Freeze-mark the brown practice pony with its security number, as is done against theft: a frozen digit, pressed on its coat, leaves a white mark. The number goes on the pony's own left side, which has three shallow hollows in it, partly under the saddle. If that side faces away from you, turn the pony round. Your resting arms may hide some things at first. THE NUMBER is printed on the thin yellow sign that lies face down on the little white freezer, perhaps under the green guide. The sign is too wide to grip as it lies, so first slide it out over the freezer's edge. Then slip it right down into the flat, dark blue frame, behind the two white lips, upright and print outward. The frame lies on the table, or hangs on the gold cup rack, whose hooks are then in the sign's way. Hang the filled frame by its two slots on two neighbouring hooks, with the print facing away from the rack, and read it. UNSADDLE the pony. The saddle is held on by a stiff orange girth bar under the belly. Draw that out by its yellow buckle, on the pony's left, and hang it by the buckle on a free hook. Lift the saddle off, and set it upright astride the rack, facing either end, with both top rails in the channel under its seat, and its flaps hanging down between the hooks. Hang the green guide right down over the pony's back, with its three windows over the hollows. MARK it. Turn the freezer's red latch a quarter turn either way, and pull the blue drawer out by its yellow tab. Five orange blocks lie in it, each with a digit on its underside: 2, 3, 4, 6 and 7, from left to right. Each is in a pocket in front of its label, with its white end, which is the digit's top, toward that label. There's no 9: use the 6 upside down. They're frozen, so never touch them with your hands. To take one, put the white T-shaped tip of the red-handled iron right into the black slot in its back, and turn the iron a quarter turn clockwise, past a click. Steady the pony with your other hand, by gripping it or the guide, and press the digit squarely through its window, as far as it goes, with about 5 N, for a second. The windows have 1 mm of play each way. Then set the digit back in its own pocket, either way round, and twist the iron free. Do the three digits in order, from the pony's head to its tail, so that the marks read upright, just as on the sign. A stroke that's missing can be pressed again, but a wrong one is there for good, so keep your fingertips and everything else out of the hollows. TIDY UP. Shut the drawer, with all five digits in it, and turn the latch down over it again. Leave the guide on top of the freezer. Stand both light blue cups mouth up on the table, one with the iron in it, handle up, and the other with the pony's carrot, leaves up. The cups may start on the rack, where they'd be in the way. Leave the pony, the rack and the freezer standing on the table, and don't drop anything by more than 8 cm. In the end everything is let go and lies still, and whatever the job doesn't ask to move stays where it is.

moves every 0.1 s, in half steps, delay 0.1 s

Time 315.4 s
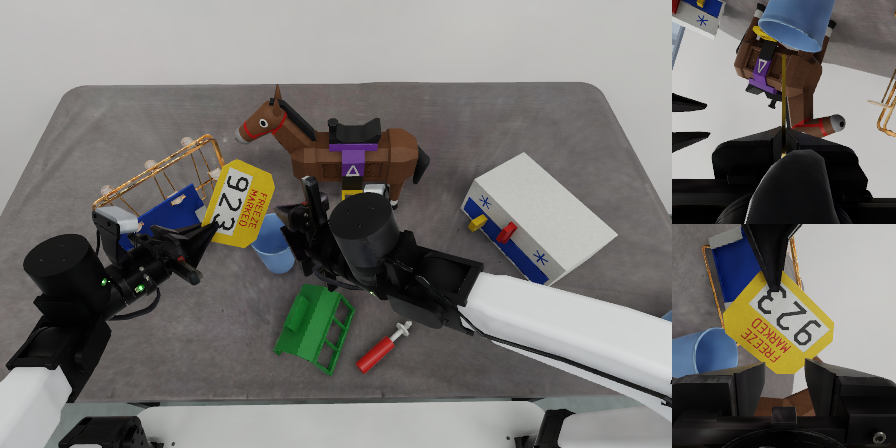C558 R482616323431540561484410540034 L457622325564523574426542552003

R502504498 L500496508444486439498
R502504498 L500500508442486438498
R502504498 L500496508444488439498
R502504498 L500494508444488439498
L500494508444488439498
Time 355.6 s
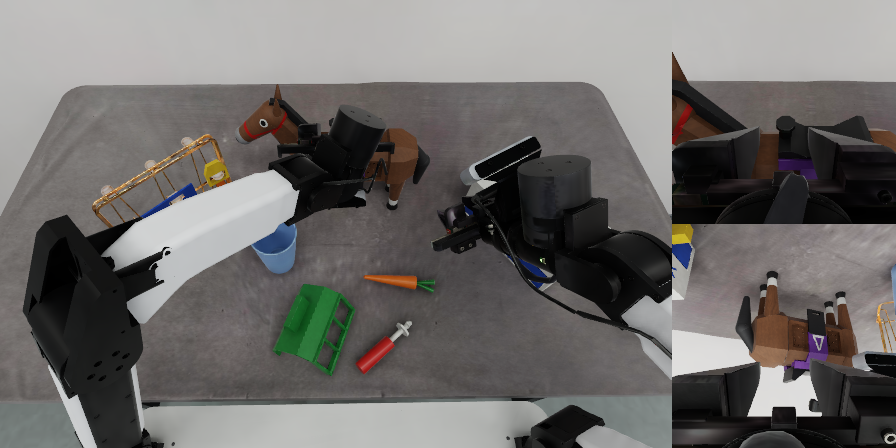C558 R543618331468563571409501458042 L500620370499542591600500501043

L501506516
L501508516
L501508516
L502506513
L501502506
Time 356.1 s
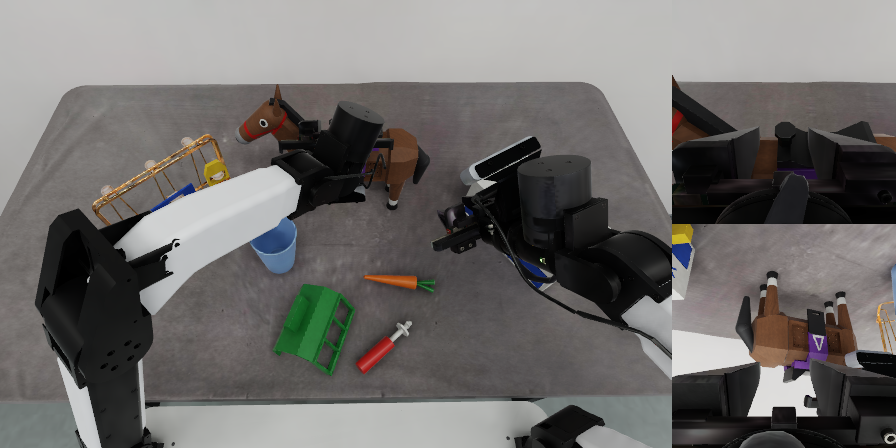C558 R543618331468563571409501458042 L500621373499542591600500501043

hold
L502500502500502498460
L502500502500502498460
L502500502500502498472
L500502500500502500483
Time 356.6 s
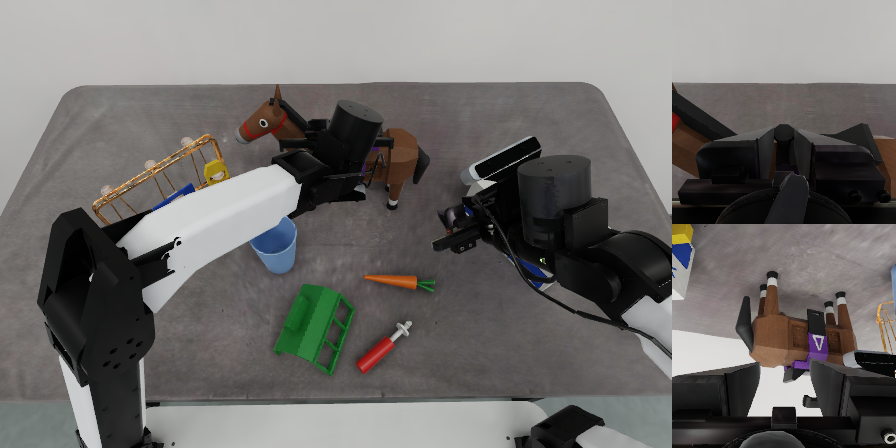C558 R543618331468563571409501458042 L500621374500542591600500500018

L500502500500502498483
L498502500498500500483
hold
hold
hold
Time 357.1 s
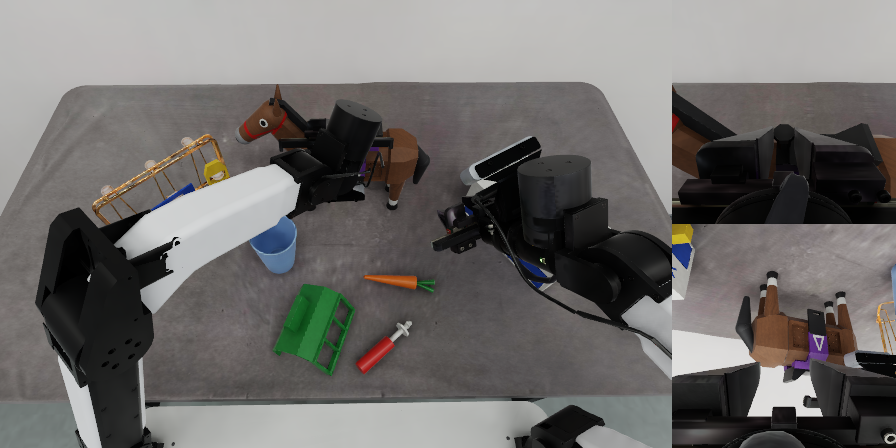C558 R543618331468563571409501458042 L500621374501542591600500499018

hold
R464520483495486495506 L500470500
R429540466489470492506 L500440500
R403560453484456487511 L498414500
R396564446485452485509 L498406498
R391566441485450483512 L499406496
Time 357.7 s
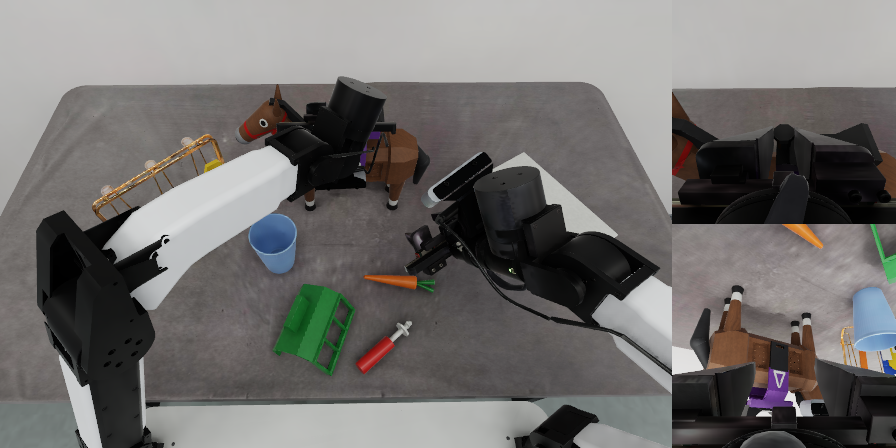C558 R530625325459570559419502441053 L500612374500544590600501499018

R391564441485450485508 L499406496
R391560443488452488512 L491412482501500494490
R388554444492454490509 L480418466498498491490
R392550449495458493511 L453424436495496485490
R397548452497464493507 L426426415492492480490
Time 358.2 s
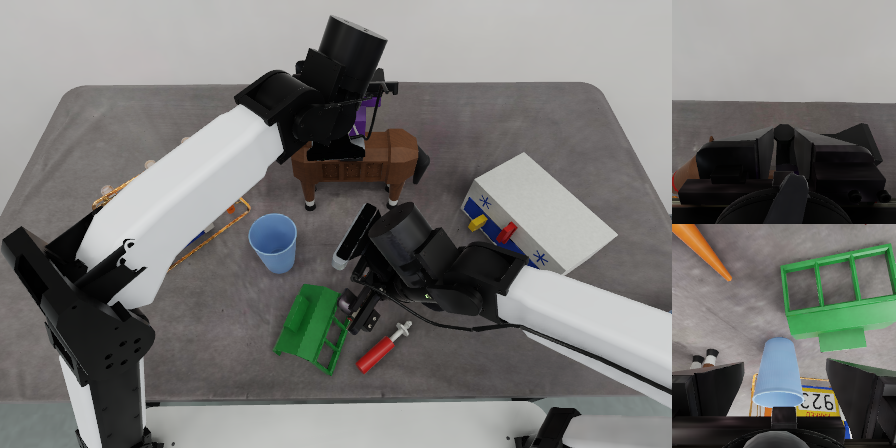C558 R501644310451582529451502413073 L496592369501546589600496501018

R414536461499472496508 L402444415491486484490
R431526469500478498505 L390466424490484490490
R460510486502488502500 L377486440492478499490
R481502494 L371490451493476503490
R493496503 L365492473500468510490
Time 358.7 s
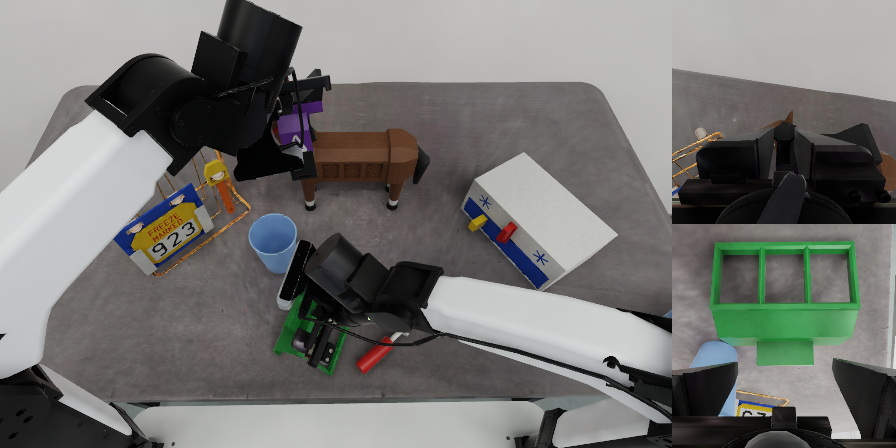C558 R488651303450584521464502407080 L470585352492553584599492515018

R496498501 L359496490503460515490
L359502512509454516490
L359506524514450515490
L370512531516448511490
L380516530517448507490
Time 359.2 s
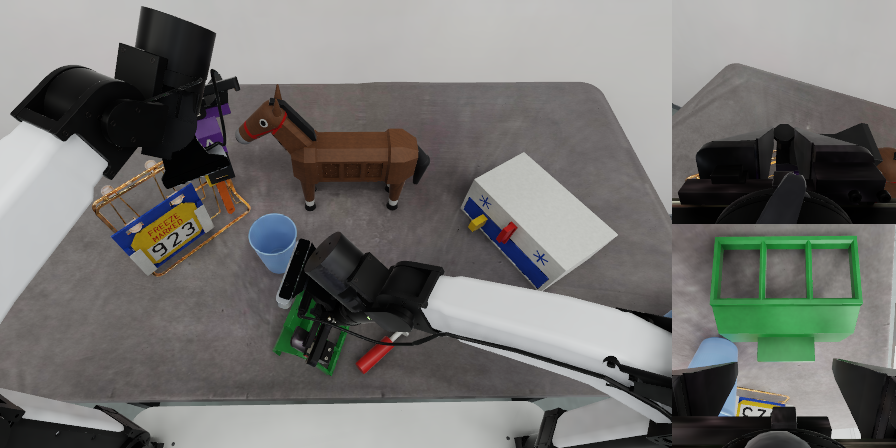C558 R488650304449583521464502407080 L438589355457549576588502548018

L406520525516456503490
L425520519514464503490
L460504509512480500490
L481490503508490501490
L496484499508496501490
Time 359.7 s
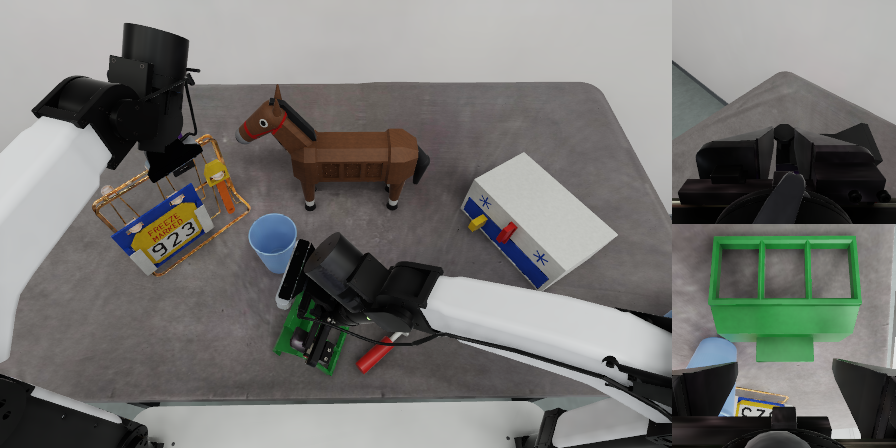C558 R488651303449583521465502406080 L424595359440545566575502567018

L496484497506498501490
L498486498506498501490
L498486498506498501490
L498488498
L498490498
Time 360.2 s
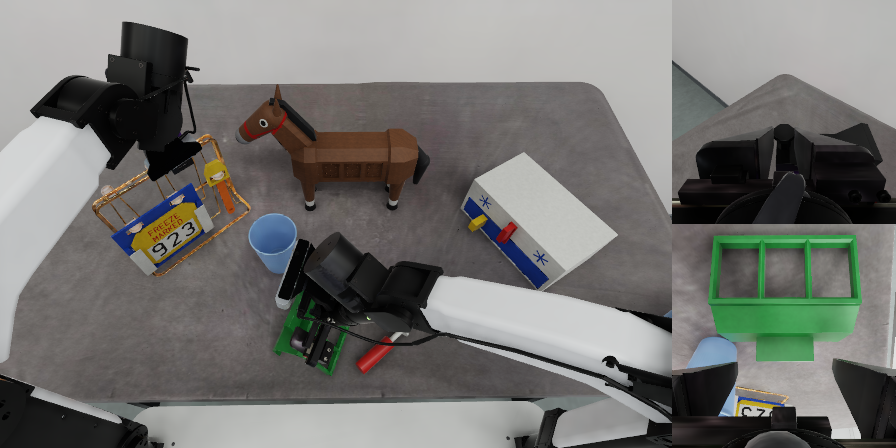C558 R488650303449583521465502406080 L423594359439543567574500568018

L500496500
hold
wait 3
L502524500
L506550503502498498490
L506566501
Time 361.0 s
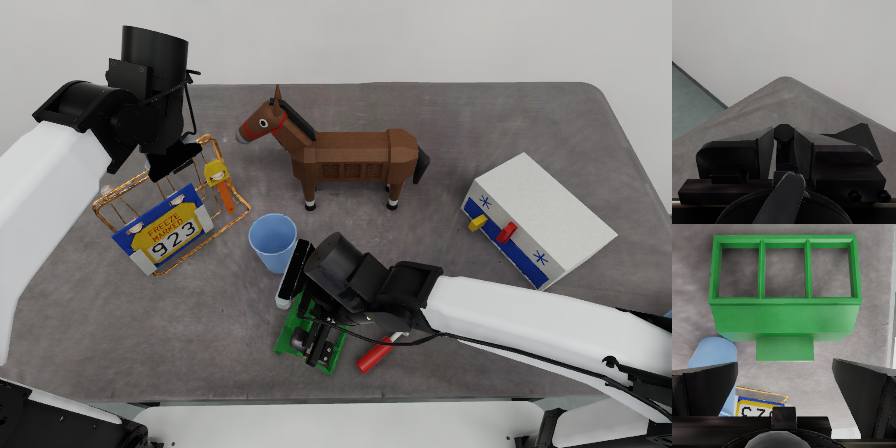C558 R488650303449583521465502406080 L424598359438542566573500568018

L506566501
L502564500
L502560500
L502538502
L502528502
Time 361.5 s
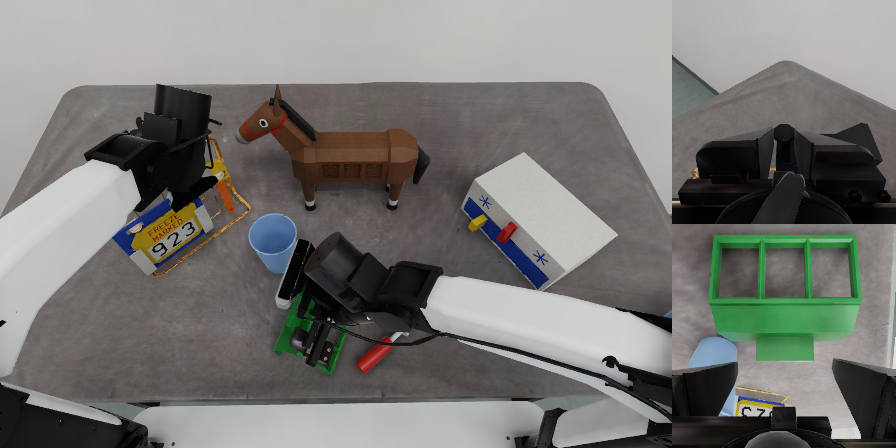C558 R488650303449583521465502406080 L424614358438543566573500568018

L502530502
L500534500
L500526502
L500520502
L500518502
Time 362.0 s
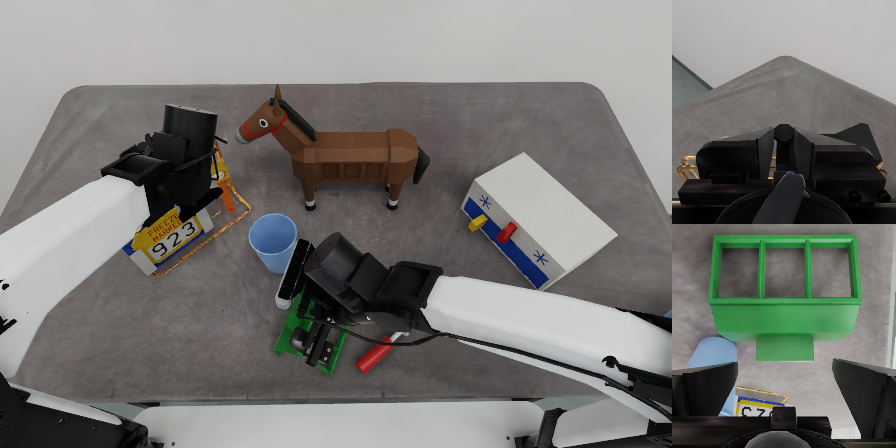C558 R488650303449583521465502406080 L424619358438542567573499568018

L500518502
L500518502
L500518502
L500518502
L500514502
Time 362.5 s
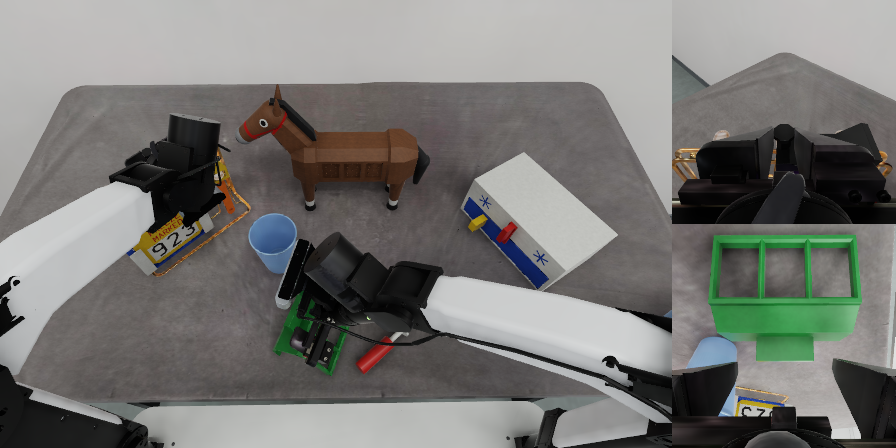C558 R488650303449583521465502406080 L424623358439542567573499568018

L500508502
L500504500
hold
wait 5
L500502500498502500525
L500502500498502500525
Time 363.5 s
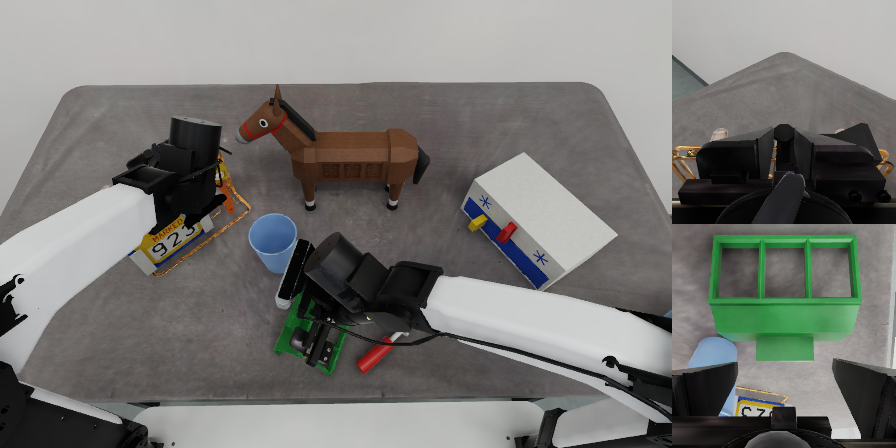C558 R488650303449583521465502406080 L424624358438541567573498568020

L500502500498500500521
hold
hold
hold
hold
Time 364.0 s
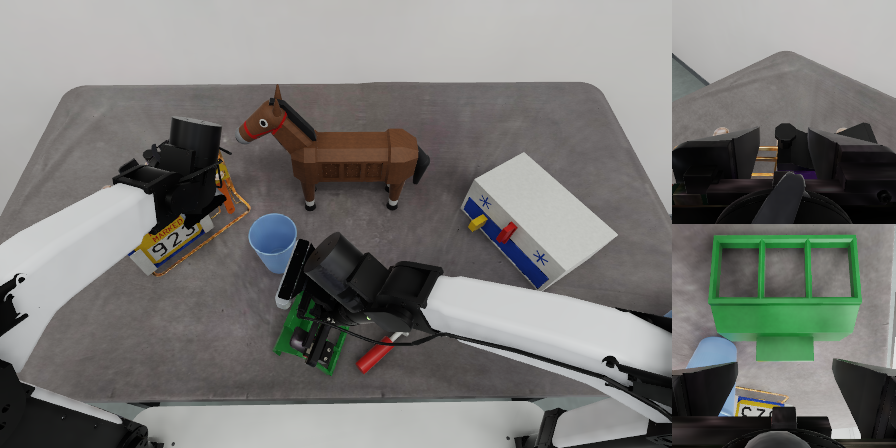C558 R488650303449583521465502406080 L424624358438542567573499568043

R491512504 L510494492
R485522505 L517490483
R484526507 L518486479
R487518506 L512486482
R489516504 L507488485
R491514504 L506490489
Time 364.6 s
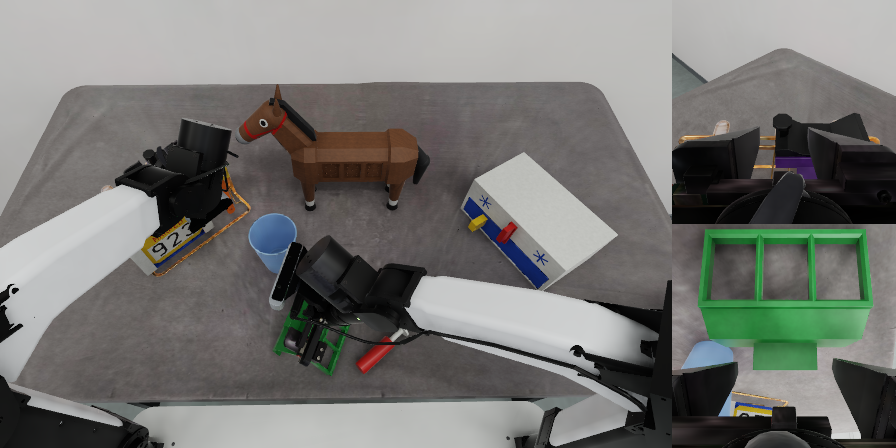C558 R485655305449583521465502406080 L428622355439543567574499568043

R493514505 L504490489
R493514505 L506490489
R491514504 L506488489
R493512505 L506488489
R495506503 L501490492
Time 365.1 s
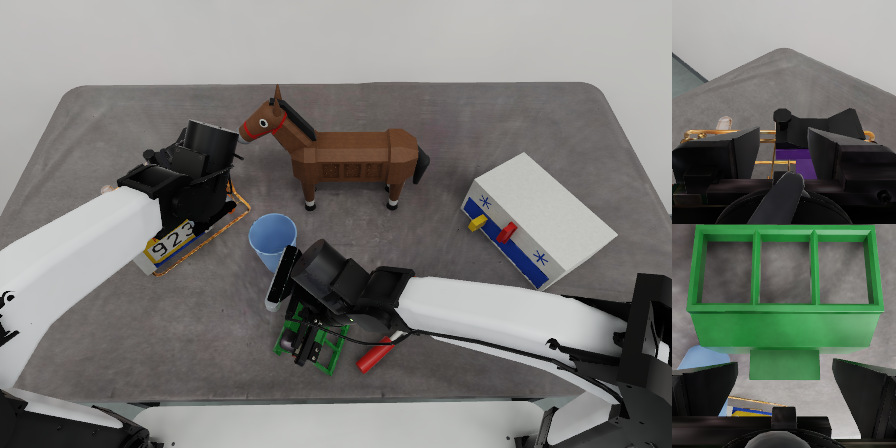C558 R483658305449584521465502406080 L430621353439543567574499568043

L499494496
R500500502500502500460 L496496497
R500502502500502500460 L496496497
R500502502500502500460 L498494498
R500502502500502498460 L498496498
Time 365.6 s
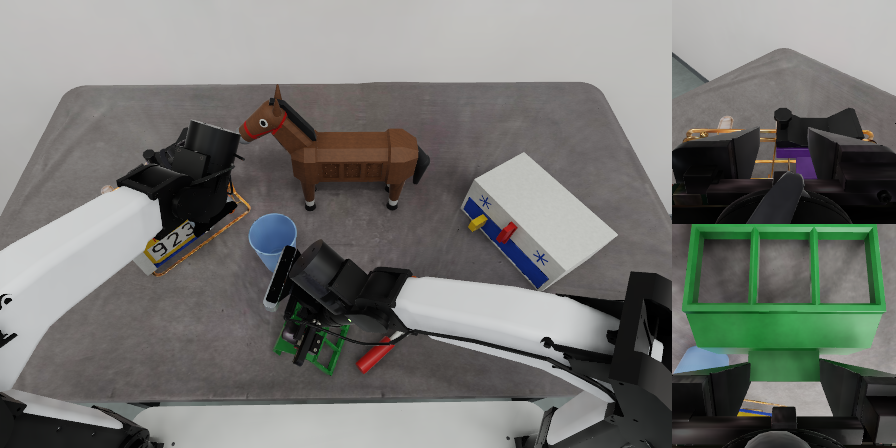C558 R482658305449583521465502406056 L430621353439543567573499568043

R500502502500502498460
R502502500500500500460
hold
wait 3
R502474500 L497504481510500479500
R502446498 L494508464520498459500
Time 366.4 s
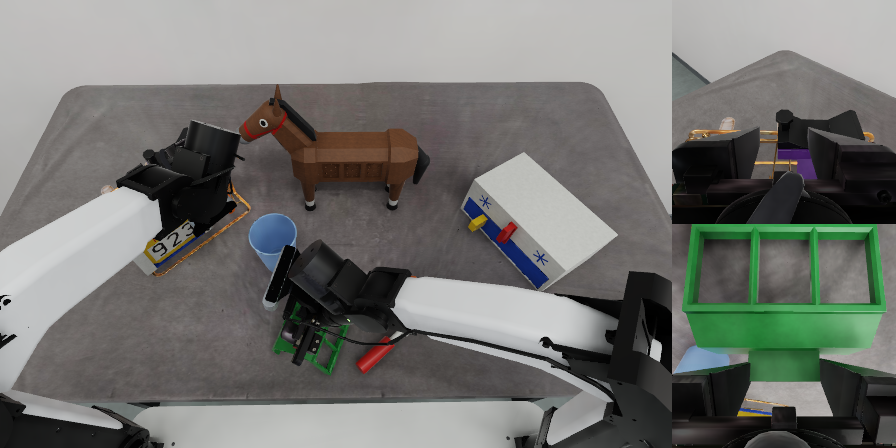C558 R483658305450584521465502406056 L429621351439543567573496568043

R505420515504508501490 L492512454528494440500
R508412532508514501490 L493516450529492432500
R529414564510530500490 L490516447529488430500
R544414590514544501490 L488516447530486428500
R554410604518552503490 L487516449530484428500
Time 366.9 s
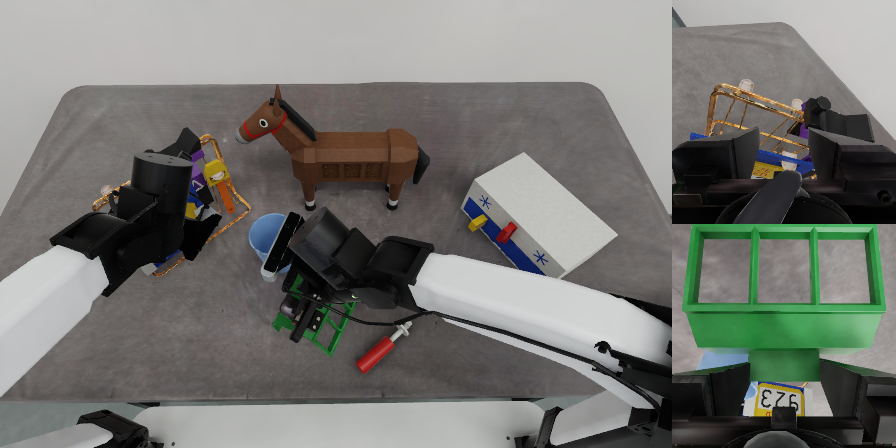C558 R486642313452582531454506411056 L426623339455552573557454568043

R556410604517552505490 L489514449532482429500
R556410602519552508490 L491512451532482429500
R559412600519554508490 L491512451532482429500
R560414603521556510490 L495512452532482429500
R560414605522556510490 L497512453532480429500
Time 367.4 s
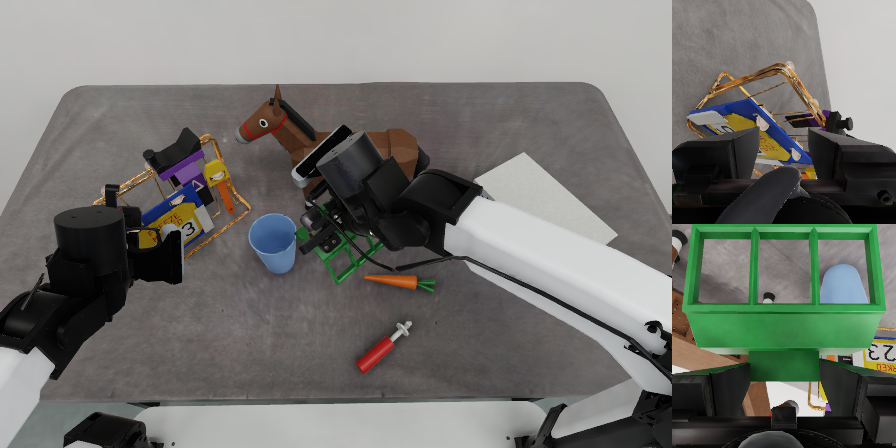C558 R501620340470573562419515443056 L421627324472552580507418556043

R555418610524558515490 L500510457532480429500
R552420614525560517490 L500510457534482429500
R533434616527556521490 L503510462533484433500
R521442616528554526490 L506508467533486435500
R502460596524542525490 L507504475528490446500
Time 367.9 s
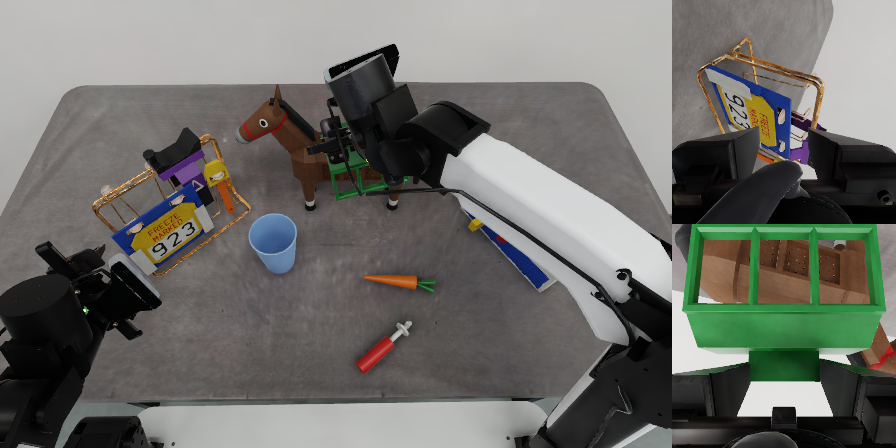C558 R511606363492559580403513481056 L419630314481544588461414534043

R494470576522534522490 L508500481525492456500
R492480541514518515490 L510498492515498474500
R497484518509508508490 L508496500507502487500
R501482504505504505490 L506496501503502494500
R501484504506504503490 L504494501
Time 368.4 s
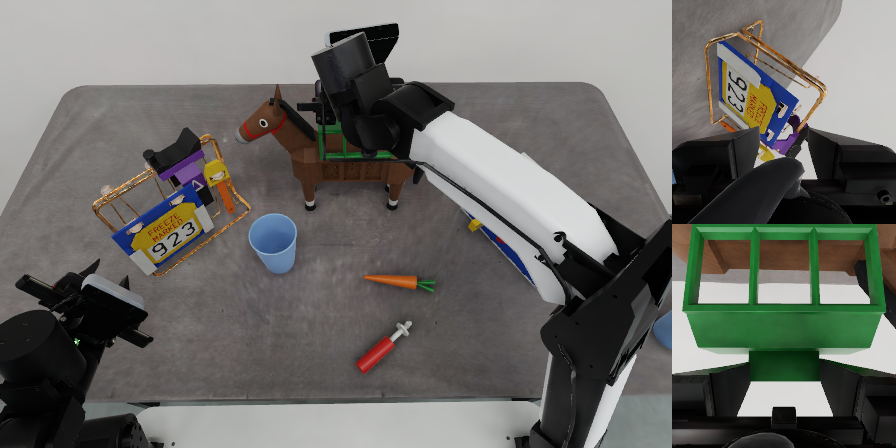C558 R511604375500551586400504498056 L419631311485537592441422521043

R503484505506504503490 L504494501
R502486502 L504496503
R500490502 L504496503
R500492500 L504496501
R500494500
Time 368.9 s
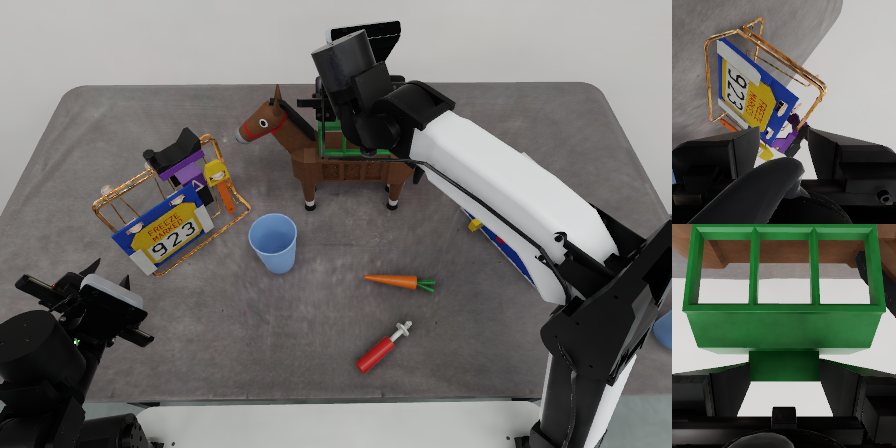C558 R511602376501550587400503500056 L420631311486536592440423521043

hold
hold
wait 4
R500524500
R500546498
R500568500
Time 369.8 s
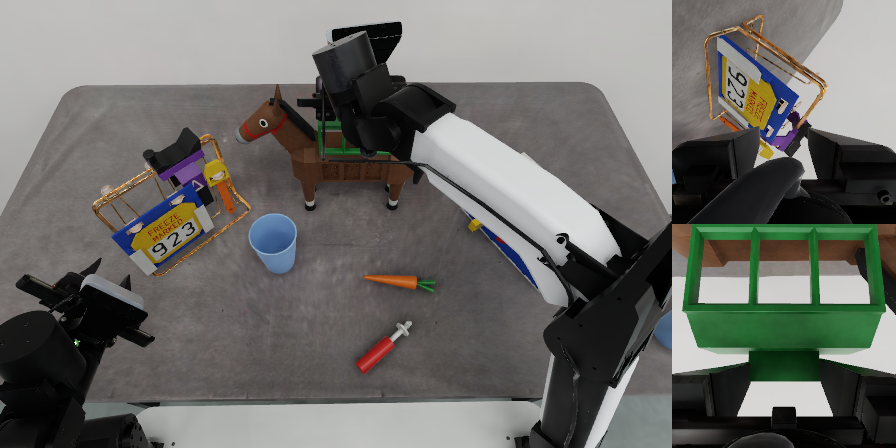C558 R511605375501549587400502500056 L420630311487536593440423521043

R497570504
R497544504
R499536504
R499540504
R501546504
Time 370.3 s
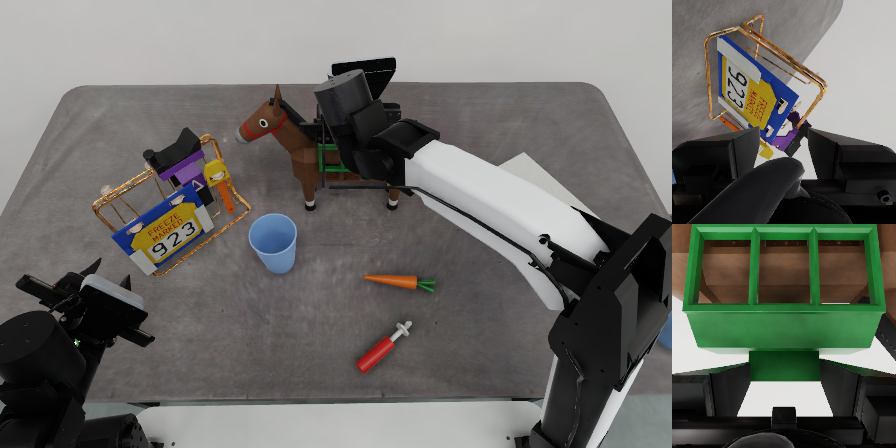C558 R511616376501548587400502500056 L420630311487536593440423521043

R501538504
R500534502
R500528502
R502528502
R502528502
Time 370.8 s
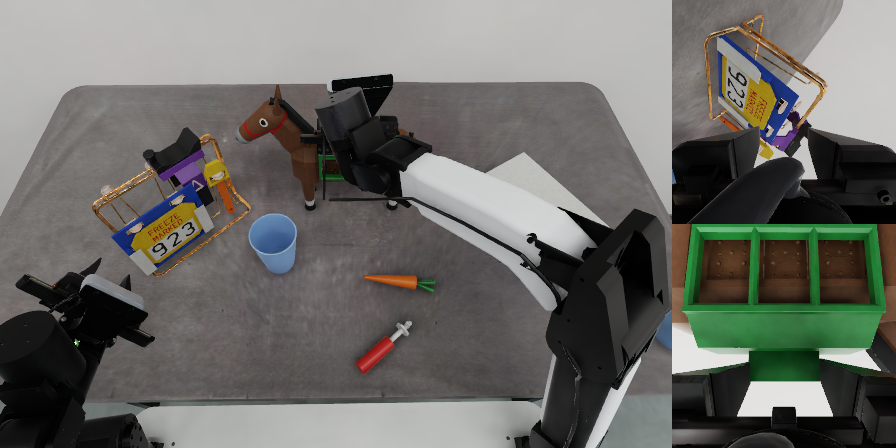C558 R511621376501548588400501500056 L420630311487536593440423521043

R502528502
R504528503
R504524501
R502518500
R502514500
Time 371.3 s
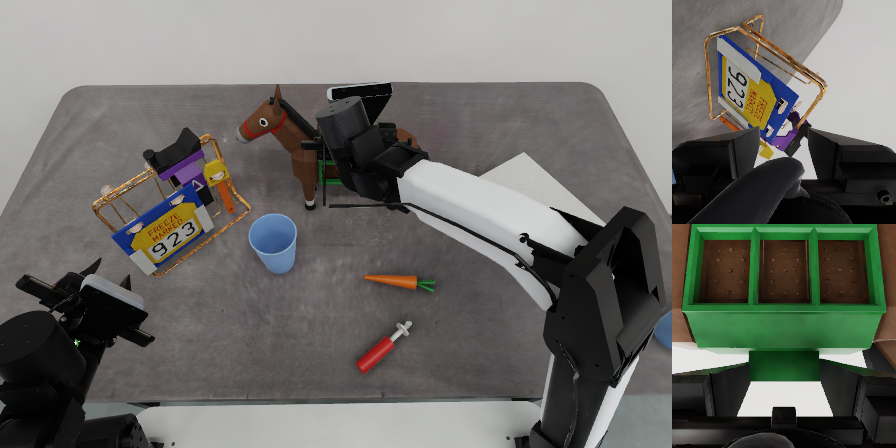C558 R511624376501548588400501500056 L420630311487536593440423521043

R502512500
R504512501
R504512501
R502510500
R500506500
R500504500
R500504500
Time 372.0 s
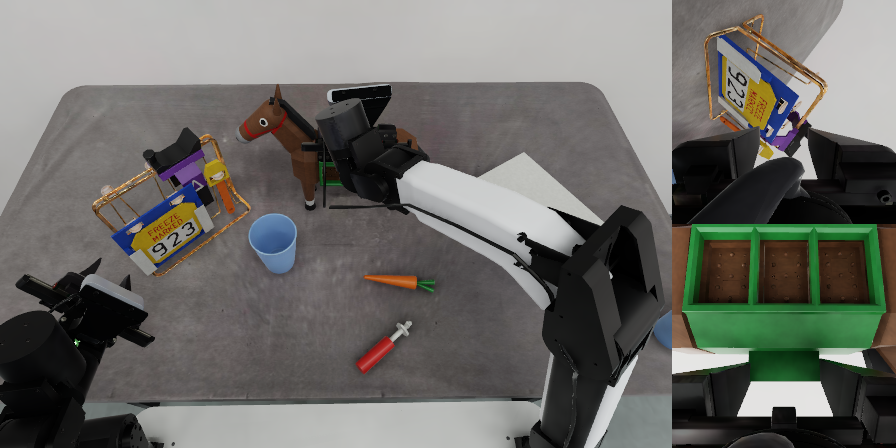C558 R511625376501549587400502500056 L420630311487536593440423521043

R500504500
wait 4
R500502500500500500525
R500502500500500500525
R500502498500500500522
R498502498500500500505
hold
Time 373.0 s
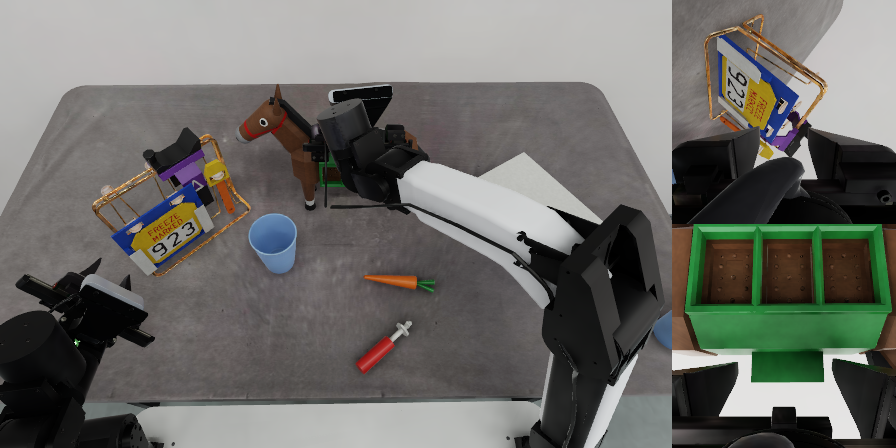C558 R511626376501549587400502500080 L420630311487536593440423521043

hold
hold
R501484472
R504470444500502500500
R542476428491516504488
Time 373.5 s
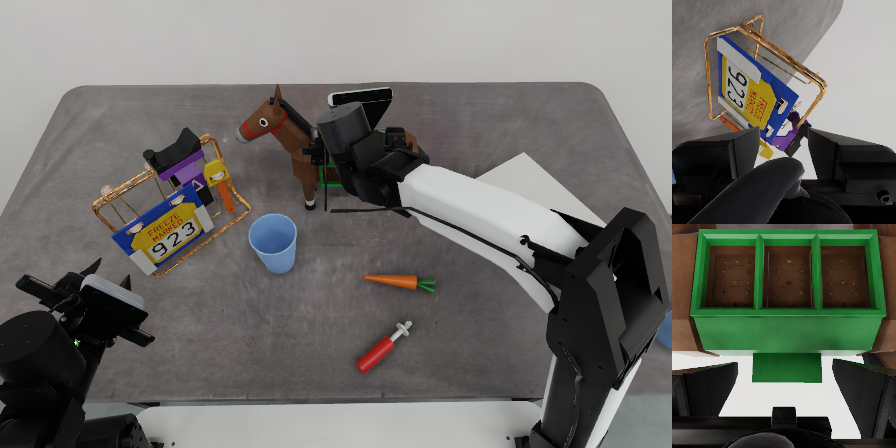C558 R511624373501549587400502500080 L420630311487536593440423521043

R580496430480530508488
R616528434471544511477
R628544436469552515484
R633556440471560515476
R633558441473562513483
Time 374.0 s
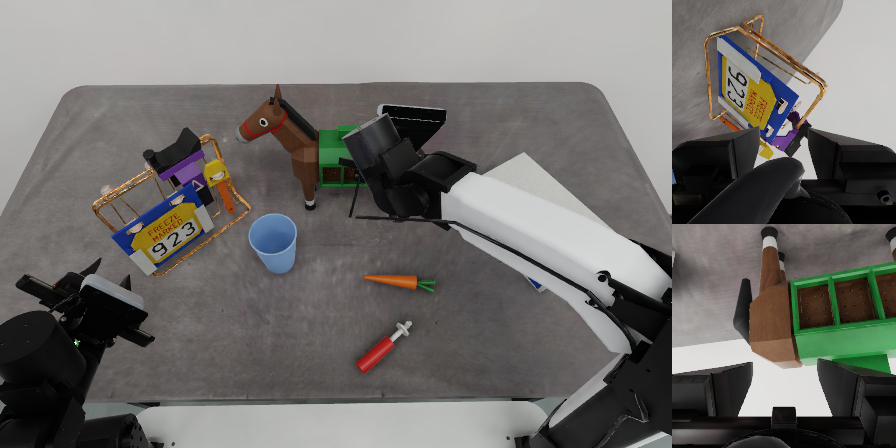C558 R535628356521565573405496531048 L420630311487536593440423521043

R632562445478566510475
R630564449480568508483
R623566452485566505477
R619564453487564502485
R599552462490554498483
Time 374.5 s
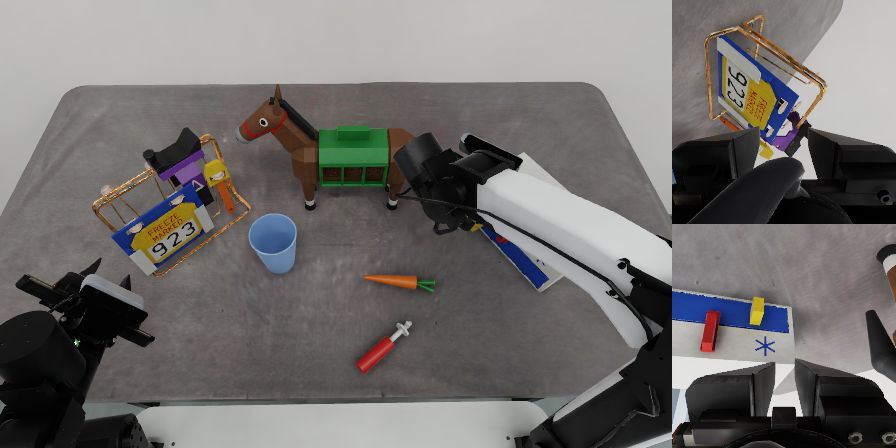C558 R561642345545576547429498571013 L420630311487536593440423521043

R581540468493544497491
R545520478497526495500
R521506488499512496500
R507498493
R507498493
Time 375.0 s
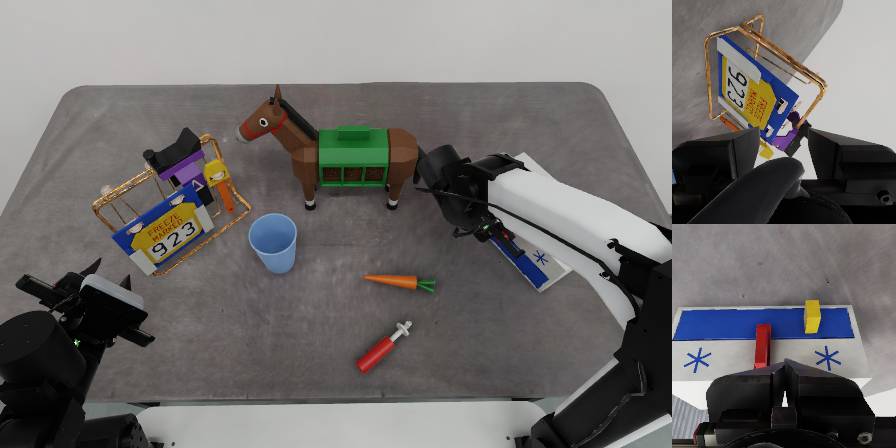C558 R573649340555577533448500585000 L420630311487536593440423521043

R507498495
R507496495
R505498495
R503498496
hold
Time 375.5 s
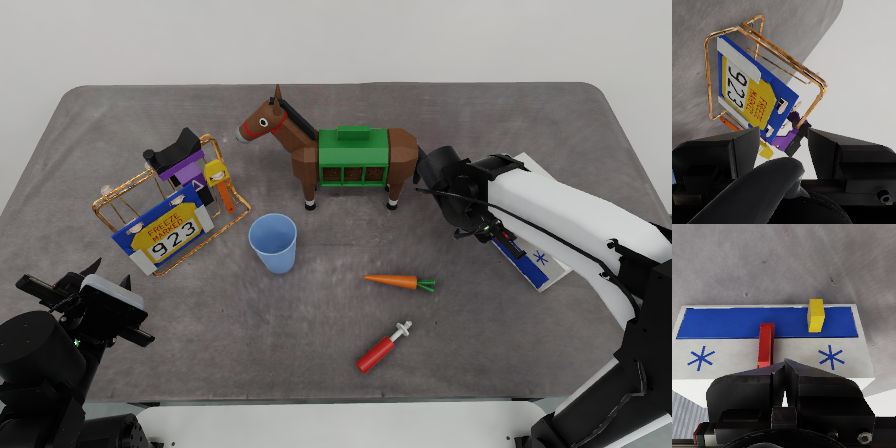C558 R574648340556576532448502586000 L420630311487536593440423521043

hold
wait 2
R513506507
R524514513498498500500
R532520516
R529520518
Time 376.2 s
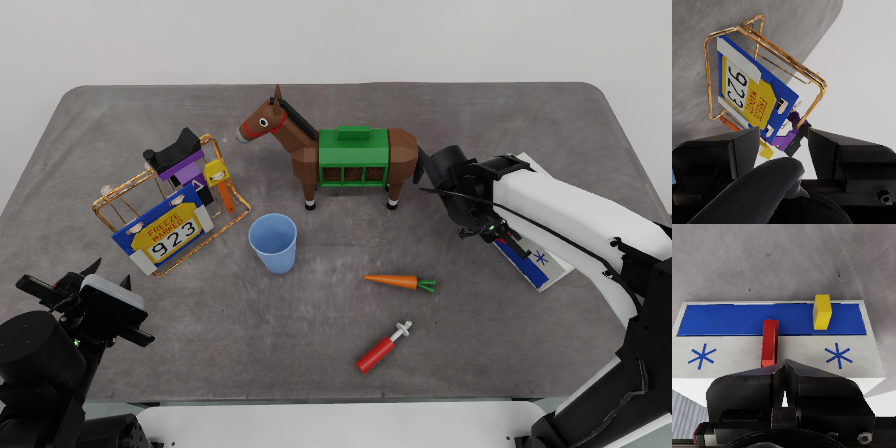C558 R578650341557576531449503586000 L420630311487536593440423521043

R521514506
R513508494
R508502487
R510500481
R512502480
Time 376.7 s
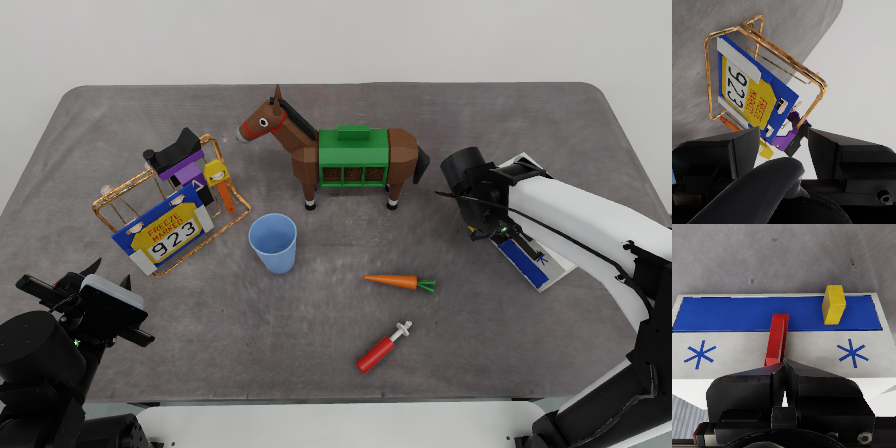C558 R582651340556576533448501586000 L420630311487536593440423521043

R512504478
R510510479
R507516483
R504522491
R501526494
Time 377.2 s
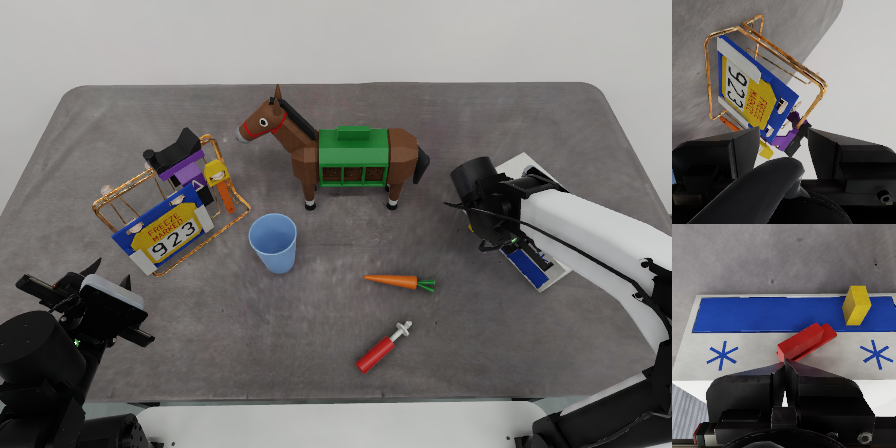C558 R585652336557576532448502586000 L420630311487536593440423521043

R498520498
R496512501
R483492493
R470476484
R467466482
